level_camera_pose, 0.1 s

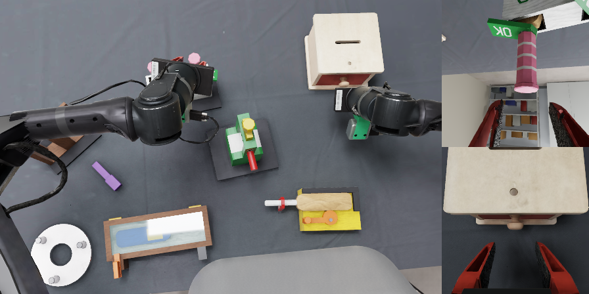R 295 828 315, -1 87 49, 100 0 2, 50. L -56 683 321, 13 71 69, -98 2 18, 38. Camera 921, 0 98 22, 100 0 0
R574707329499587549600500502050 L486671330513571569402502518038

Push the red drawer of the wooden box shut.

done
